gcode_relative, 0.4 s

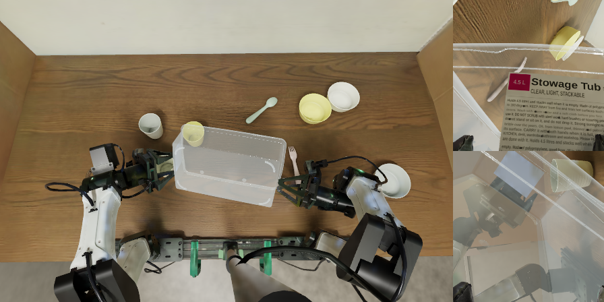R 170 -143 186, 29 95 -14, -9 -12 -99, 63. L 243 173 167, 42 -77 -48, 68 -8 72, 62. Camera 33 15 910, 32 0 -95, -1 -100 0

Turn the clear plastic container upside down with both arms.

T1 G91 G1 X17.6 Y-15.4 Z-5.8 A-0.9 B15.3 C-3.7 S63.4
T2 G91 G1 X-19.8 Y-12.6 Z1.0 A4.3 B14.7 C5.9 S61.3
